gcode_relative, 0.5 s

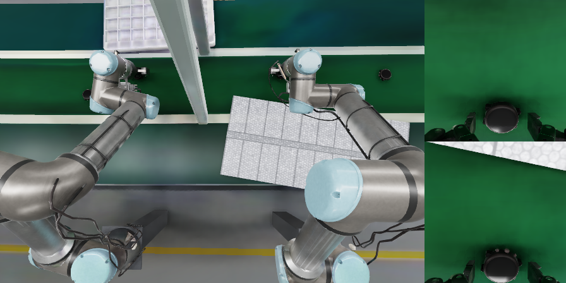R 711 -264 12, 29 0 -96, 0 100 -1, 70. L 713 355 14, 30 0 -95, 0 100 0, 70. Camera 294 2 993, 13 3 -99, 0 -100 -3

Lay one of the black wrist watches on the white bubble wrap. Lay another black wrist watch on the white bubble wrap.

T1 G91 G1 X0.0 Y0.0 Z0.0 A0.0 B0.0 C0.0 S66.1
T2 G91 G1 X-0.1 Y0.5 Z-0.8 A0.0 B0.0 C0.0 S65.8
